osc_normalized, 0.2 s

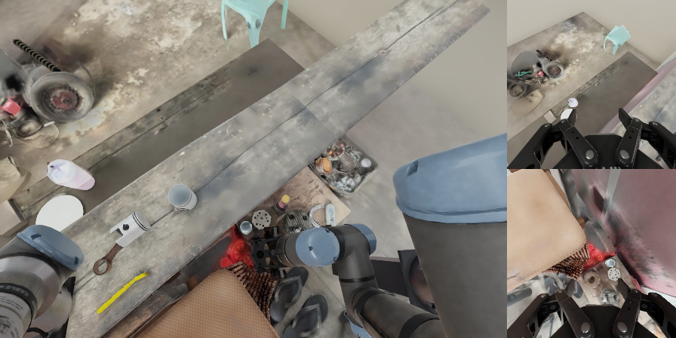R 89 -65 -135, -5 29 -96, 100 7 -3, 87. L 375 545 408, 45 -3 -89, -3 -100 2, 87. Camera 110 -5 646, 32 -5 -95, -6 -100 3

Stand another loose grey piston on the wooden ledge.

[0.068, -0.025, -0.345, 0.034, -0.005, 0.191, -1.00, 0.000, 0.000, 0.000, 0.000, 0.000, 0.000, -1.00]
